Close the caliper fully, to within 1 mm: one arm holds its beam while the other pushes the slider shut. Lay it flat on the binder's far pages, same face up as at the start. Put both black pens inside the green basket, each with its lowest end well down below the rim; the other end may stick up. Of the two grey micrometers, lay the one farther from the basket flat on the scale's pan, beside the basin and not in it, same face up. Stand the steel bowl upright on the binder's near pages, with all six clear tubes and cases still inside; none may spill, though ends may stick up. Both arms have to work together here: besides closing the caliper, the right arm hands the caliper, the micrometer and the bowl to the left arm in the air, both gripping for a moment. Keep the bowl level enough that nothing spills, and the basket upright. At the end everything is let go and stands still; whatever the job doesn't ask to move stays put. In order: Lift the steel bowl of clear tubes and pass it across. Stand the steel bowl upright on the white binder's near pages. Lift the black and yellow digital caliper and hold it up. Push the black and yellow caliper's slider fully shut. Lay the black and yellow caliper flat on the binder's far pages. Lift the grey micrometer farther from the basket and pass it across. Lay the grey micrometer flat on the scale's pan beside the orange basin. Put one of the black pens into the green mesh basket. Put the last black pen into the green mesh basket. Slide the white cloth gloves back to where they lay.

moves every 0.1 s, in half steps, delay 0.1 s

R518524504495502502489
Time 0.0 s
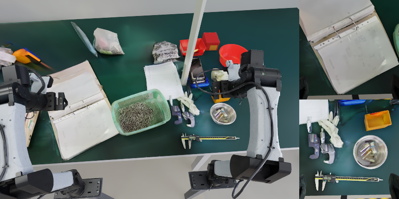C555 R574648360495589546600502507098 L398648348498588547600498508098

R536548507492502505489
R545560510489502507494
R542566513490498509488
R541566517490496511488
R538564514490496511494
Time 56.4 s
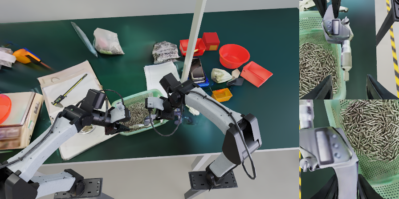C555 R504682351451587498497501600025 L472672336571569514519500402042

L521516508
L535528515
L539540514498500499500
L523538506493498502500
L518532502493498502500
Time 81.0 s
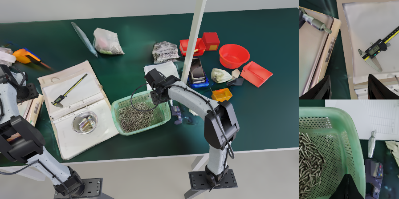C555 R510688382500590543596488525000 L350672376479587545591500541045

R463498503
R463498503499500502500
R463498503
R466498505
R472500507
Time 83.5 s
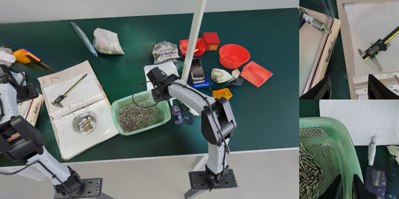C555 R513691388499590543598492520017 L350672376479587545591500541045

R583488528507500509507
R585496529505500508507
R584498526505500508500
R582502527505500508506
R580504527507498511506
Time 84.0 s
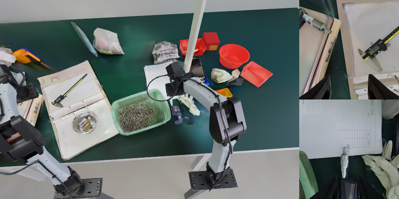C555 R530692397496589546599498514027 L350672376479587545591500541045

R578506526505498510500
R577512524505498508505
R572518524505498508505
R568526518504498508500
R548526509501496504500
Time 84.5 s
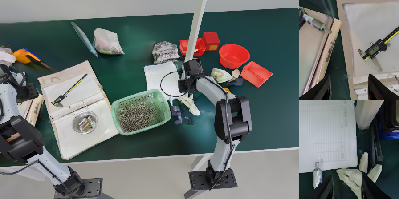C555 R545694405492586551599504510035 L350672376479587545591500541045

R541532504499496504500
R535538504497496503500
R537540503
R535536502
R530530500497498501500
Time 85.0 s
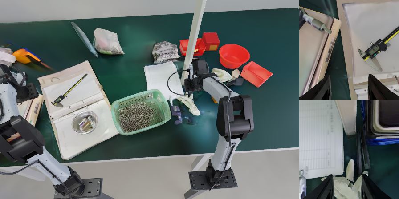C555 R552697408489585552599507509035 L350672376479587545591500541045

R525526501
R526526499
R527528497497498501500
R527528497
R523526496
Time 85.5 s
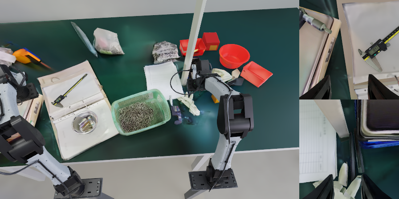C555 R556699410488584553599508509035 L350672376479587545591500541045

R517524493
R513522492
R512518491
R512518491
R512518491
R513518492
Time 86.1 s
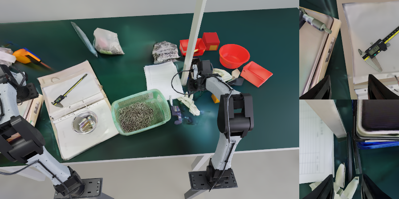C555 R557700411488584553599509509035 L350672376479587545591500541045

R511514493
R506508496
R501504498
hold
hold
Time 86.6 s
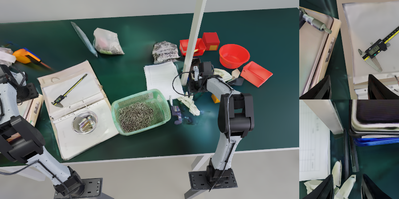C555 R558702410488585552599508510035 L350672376479587545591500541045

hold
R507522505503494497495
R514540507505490493495
R514540503501490492494
R510538502499490491494
R505526508503490492494
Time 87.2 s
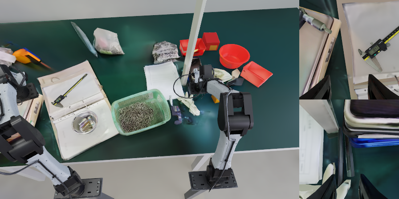C555 R560707411488584553599506514028 L350672376479587545591500541045

R505524508505490493494
R507526505502492494494
R503522503499494496500
R500516506
R498512510
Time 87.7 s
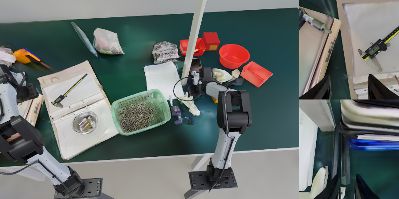C555 R561713412488583554598502519020 L350672376479587545591500541045

R498510512
R496508516
R497500514
R497492514
R498490512
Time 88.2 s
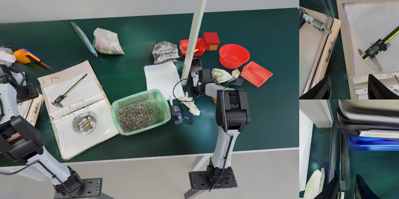C555 R561716413488584553598502519020 L350672376479587545591500541045

R498490512
R498490512
R498490512
R498490512
R498490510
R497490508
R498490506
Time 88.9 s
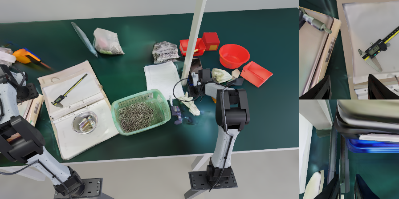C555 R561716414488584553598502519020 L350672376479587545591500541045

R499492504
R499494502
hold
hold
hold
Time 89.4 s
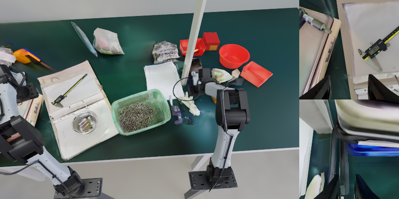C555 R561715415488583554598501519020 L350672376479587545591500541045

R499502502
R497506503
R497512508
R498516510
R498518510
R498518510
R498516512
R498520512
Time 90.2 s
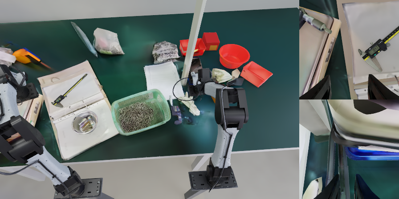C555 R561717416488583554598502519020 L350672376479587545591500541045

R497516508
R499510504
R499506502
R499506502
R497506501
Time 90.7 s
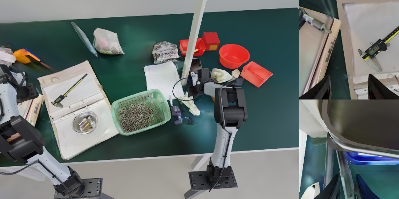C555 R561719417488583554598502519020 L350672376479587545591500541045

R497506501
R497506501
R498506499
R498504499
R498504499
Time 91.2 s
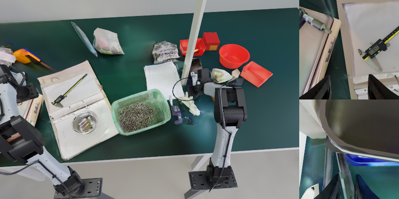C555 R561719417488583554598501519020 L350672376479587545591500541045

R498504499
R498504499
hold
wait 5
R497502497499500502495
R492502497499500502495
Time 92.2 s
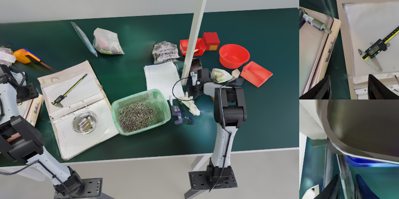C555 R561719418488583554598501519019 L350672376479587545591500541045

R493502495500500500494
R497502497498500499494
R497502497498500499495
R499502497499500502495
R499502496499502502495
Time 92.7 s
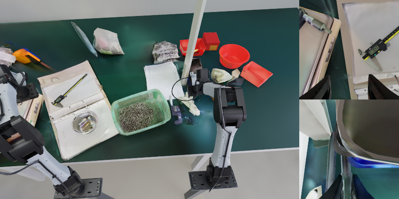C555 R560719418489583554598501519013 L350672376479587545591500541045

R501502496499502502495
R501502496498502499507
R501502496
R501492498
R501484498
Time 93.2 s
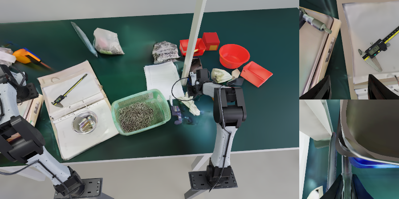C555 R560719418488583554598501519012 L350672376479587545591500541045

R497474497
R496464494
R496458488
R495450483
R498444470506498500500
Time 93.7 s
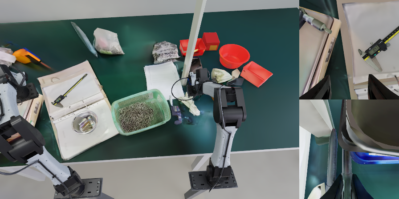C555 R559719416488585552598502518012 L350672376479587545591500541045

R504440461508498501500
R508432448509498499500
R512426443509500499500
R513406441507500498500
R515388442507498498500
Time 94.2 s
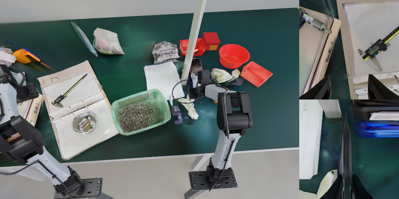C555 R559713407488585551598503518012 L350672376479587545591500541045

R502366448509498499500
R487356448510498497500
R461388460510498495500
R437412481513496494500
R426438482509498493500
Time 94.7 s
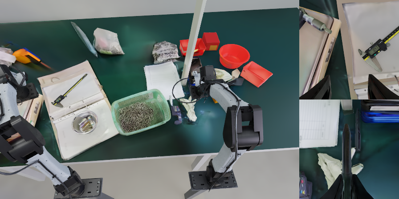C555 R555695395488587548598502520012 L350672376479587545591500541045

R454452487506502494500
R455452488508504495500
R448450490509506493500
R431452484507504492500
R451454493508504495500
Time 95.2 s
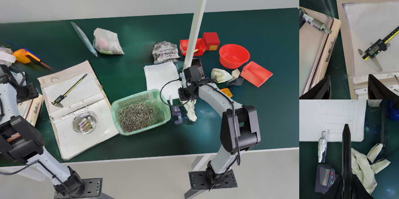C555 R540693389490589545597499524012 L350672376479587545591500541045

R455460494508506495500
R450470490505506493500
R431474484503504492500
R450478490502504494500
R452476491502506494500
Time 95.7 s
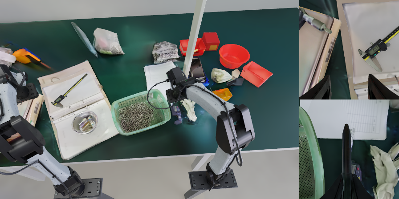C555 R528691385493590544597495525012 L350672376479587545591500541045

R448474492503506492500
R434474489505502493500
R448476492506502496500
R461476496504504495500
R469476497504506495500
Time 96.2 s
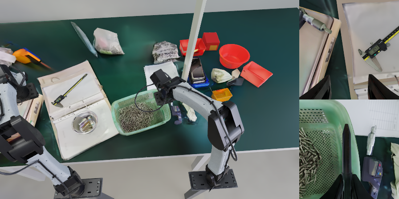C555 R513690381497592540596492527012 L350672376479587545591500541045

R467476498505504498500
R471478498505504498500
R478478501505504498500
R482478502505502498500
R486478503505502498500
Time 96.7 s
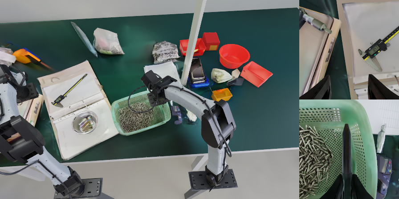C555 R506690379499592539596490526012 L350672376479587545591500541045

R486478503505502498500
R486480503507502498500
R487480502507500498500
R493480502
R498478506
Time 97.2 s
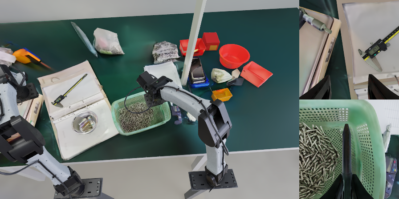C555 R503690378500592539596489526012 L350672376479587545591500541045

R502478507
R504480508
R504482506
R504482506
R502482505
